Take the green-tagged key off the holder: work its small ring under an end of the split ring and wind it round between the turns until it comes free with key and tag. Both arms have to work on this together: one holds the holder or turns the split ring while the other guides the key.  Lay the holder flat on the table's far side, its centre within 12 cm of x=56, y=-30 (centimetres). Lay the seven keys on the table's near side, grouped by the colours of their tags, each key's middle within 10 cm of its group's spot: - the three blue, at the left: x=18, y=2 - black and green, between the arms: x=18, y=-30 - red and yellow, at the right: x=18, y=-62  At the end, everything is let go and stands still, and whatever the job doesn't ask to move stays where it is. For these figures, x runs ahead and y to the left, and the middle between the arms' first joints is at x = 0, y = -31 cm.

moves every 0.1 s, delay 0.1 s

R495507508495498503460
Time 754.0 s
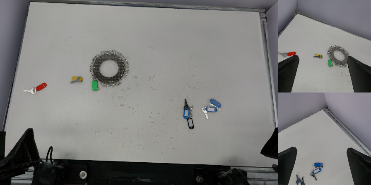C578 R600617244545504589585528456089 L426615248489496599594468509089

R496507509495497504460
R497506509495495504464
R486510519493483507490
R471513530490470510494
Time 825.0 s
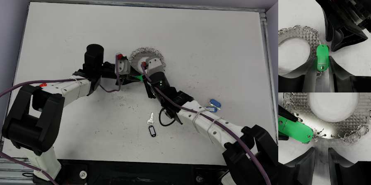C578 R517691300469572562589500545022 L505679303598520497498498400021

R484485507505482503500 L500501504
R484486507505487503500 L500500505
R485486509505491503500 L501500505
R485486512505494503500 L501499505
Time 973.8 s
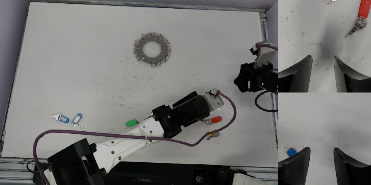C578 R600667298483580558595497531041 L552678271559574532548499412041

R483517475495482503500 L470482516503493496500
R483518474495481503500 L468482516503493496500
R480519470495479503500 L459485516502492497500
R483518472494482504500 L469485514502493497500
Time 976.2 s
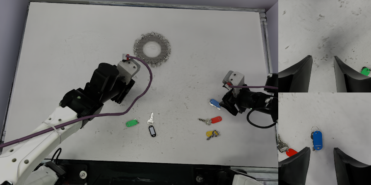C578 R585677280452579537559498581041 L485670292541576551578500437041

R497502496 L465499500498497501500
R499501498 L465501498497498501500
L457501499496496501500
L465501499497497501500
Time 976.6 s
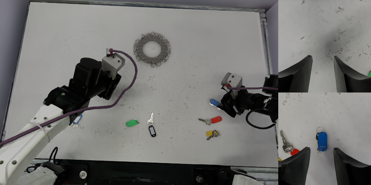C578 R584678279450579535558500582041 L475669295538576553582500442041

L466501498497498501500
L467501497497499501500
L460501498497497501500
L467500498497498501500
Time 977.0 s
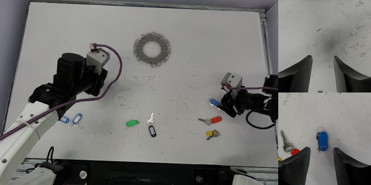C578 R584678279450579535558500582041 L462669298532578554586499449041

L468499498498498501500
L468498499498499500500
L461496502498497500500
L469495502
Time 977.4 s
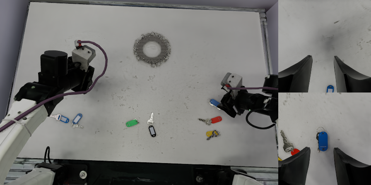C578 R584678279450579535558500582041 L452669299528580554589499454041

L470493504499499500500
L471491507500500500500
L463490510500498500500
L470494508
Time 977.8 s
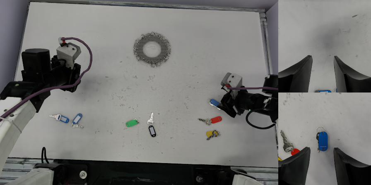C578 R584678279450579535558500582041 L440668300524580554592500460041

L470499506498499500500
L470501505497500499500
L465499507497499499500
L469498507
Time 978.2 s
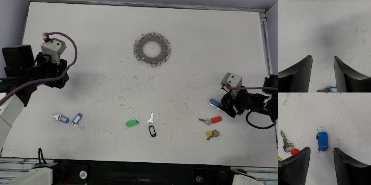C578 R584678279450579535558501582041 L427667303519581555594500467041

L476499506498500499500
L483500504498501499500
L484500505
L483500504498501499500
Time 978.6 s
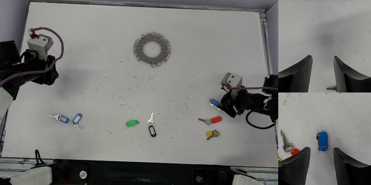C578 R584678279450579535558500582041 L419666304516582555596501471041

L486499504
L490499504499501498500
L492500503
L492500503
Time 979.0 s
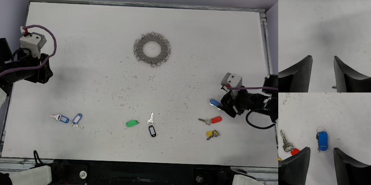C578 R584678279450580535558500582041 L415666305515582555596501472041

L492500503499502498500
L492500504
L495500503
L498501503
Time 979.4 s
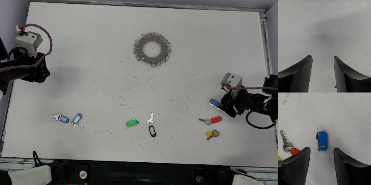C578 R584678279451580535558500582041 L412666306514583555596501473041

L501501502
L501500502
L501500502
L501500503
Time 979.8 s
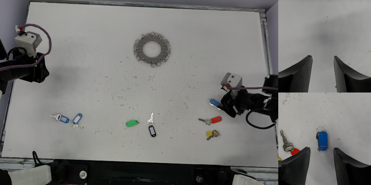C578 R584678279451580535558500582041 L412666306515583554596501473041

L501500502
hold
hold
hold
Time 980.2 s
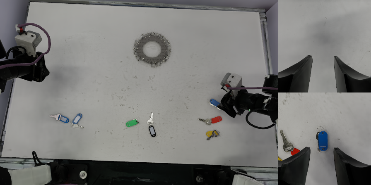C578 R584678279451580535558500582041 L412666306517583554596499471041

hold
hold
hold
R500511501
R500521501500499500500
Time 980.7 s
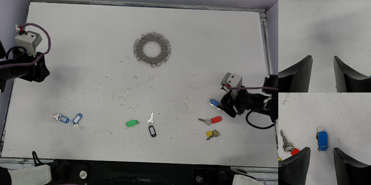C578 R584678279451580535558500582041 L412666306518583554596499470041

R500522501
R499526497
R499523496
R499522496
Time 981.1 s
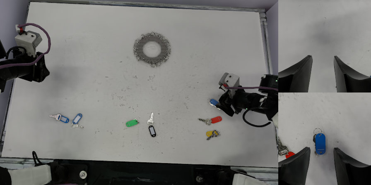C578 R585684280450580535558500582041 L412666306518583554596499470041

R499520495
R499518496
R499516496
R499514495
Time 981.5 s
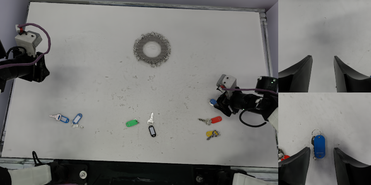C578 R585687281450579535558500582041 L412666306518583554596499470041

R499514494
R499515493
R499515492
R499512492
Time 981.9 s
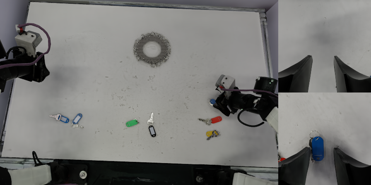C578 R585690281451579536558500582041 L412666306518583554596499470041

R499509492
R499507493
R499507492
R499507492
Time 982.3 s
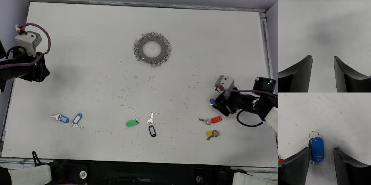C578 R585691281451579536558499582041 L412666306518583554596499470041

R499506493
R499503496
R499503496
R500503496
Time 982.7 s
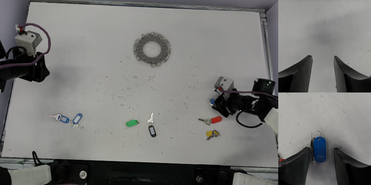C578 R584691280450579535558500582041 L412666306518583554596499470041

R500503496
R500503496
R500503496
R500503496
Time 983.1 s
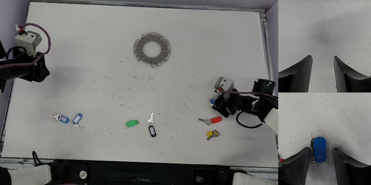C578 R584692280450579536557499582041 L412666306518583554596499470041

R500503496
R500503496
R500503496
R500503496498499500460
R500503496498499500460
R500503496498499500471
R499503496498500500478
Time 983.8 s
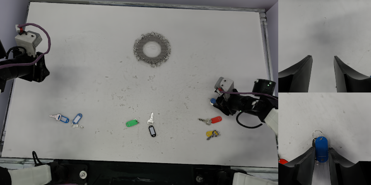C578 R584691280450579536557499582023 L412666306518583554596499470041

R499503496498500500478
R499503496498500500478
R500503496
R500503496
R500503496
R500503496
R500503496
R500503496
R500503496
R500503496
R500503496
R500503496
R500503496
R499503496
R500503496
R499486496
R498469496
R484458496499499500490
R470447500501498501490
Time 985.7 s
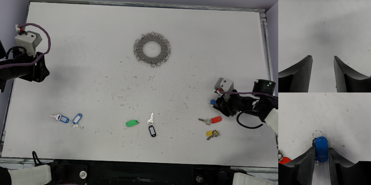C578 R584691277450580532557503582023 L412666306517583554596499471041

R457451508506498502490
R452461510506499503490
R452474509505501504490
R465480510505503504490
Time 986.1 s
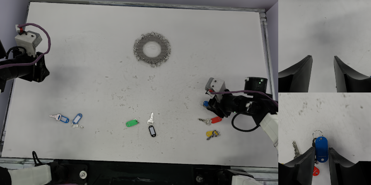C578 R572683276448581527550503586023 L412666306517583554596499471041

R464482512506504504490
R462481514508504504490
R453479515509502505490
R461479515509503505490
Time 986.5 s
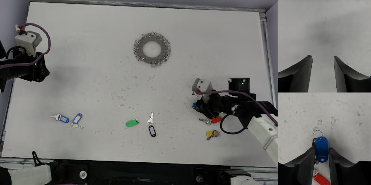C578 R561683274447581524549506587023 L412666306517583554596499471041

R461478517510504506490
R458478517510504506490
R450477516510502506490
R458477516510502507490
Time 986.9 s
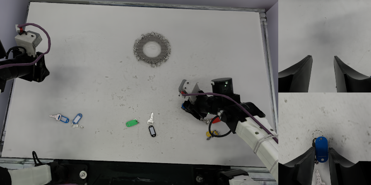C578 R548683273446581524546505589023 L412666306517583554596499471041

R458478517509503507490
R455479518508504508490
R446479516508502508490
R453477518508502508490
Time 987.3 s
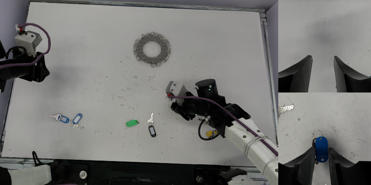C578 R537684272445581523544505589023 L412666306517583554596499471041

R452473522510503509490
R448469525511503510490
R439468523511502511490
R447469522510502511490
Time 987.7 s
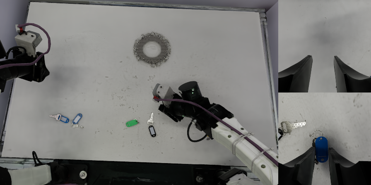C578 R529685271445581522543505590023 L412666306517583554596499471041

R446468521510503511490
R445468521510503512490
R436467519510501512490
R444467518510501512490
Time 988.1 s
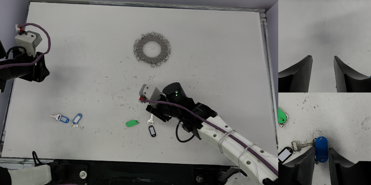C578 R518685271444580522541504591023 L412666306517583554596499471041

R444466518509502513490
R442466517509502513490
R433466516509501513490
R441466515508501513490
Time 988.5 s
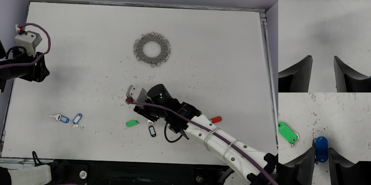C578 R507686271443579522539502592023 L412666306517583554596499471041

R441465513508502514490
R441464513507502514490
R433464512507501514490
R440464511507501514490
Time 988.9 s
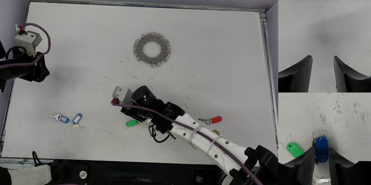C578 R493686271441578522537502593023 L412666306517583554596499471041

R441465509507501514490
R441465508506501514490
R432463508506500515490
R440464507506500515490
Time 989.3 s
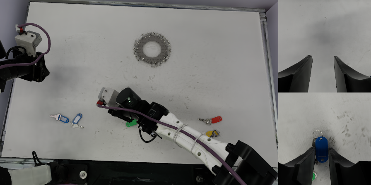C578 R483686271440577522535501594023 L412666306517583554596499471041

R441464505506501514490
R440463505505501514490
R432462505505500515490
R442464503504500514490
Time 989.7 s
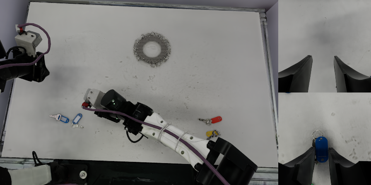C578 R468685271436573522533500595023 L412666306517583554596499471041

R446466500503500512490
R446467499503501511490
R437465499503500512490
R447466498503500512490
